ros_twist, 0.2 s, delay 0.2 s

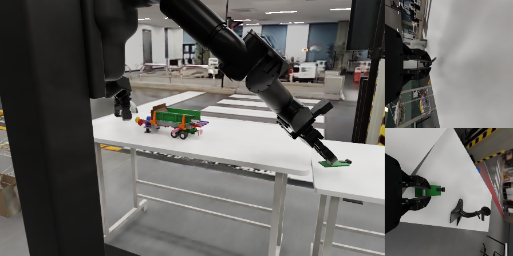R 353 -734 24, 34 -62 -70, -88 -48 0, 21. L 607 408 40, 51 57 -64, -74 67 1, 19. Camera -728 -628 412, 89 37 -27, 39 -92 0

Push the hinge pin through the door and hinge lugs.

right_twist: {linear: {x: 0.000, y: 0.000, z: 0.000}, angular: {x: 0.00, y: 0.00, z: 0.00}}
right_gripper: {position: 0.000}
left_twist: {linear: {x: 0.003, y: -0.002, z: 0.006}, angular: {x: 0.00, y: 0.00, z: 0.00}}
left_gripper: {position: 0.000}
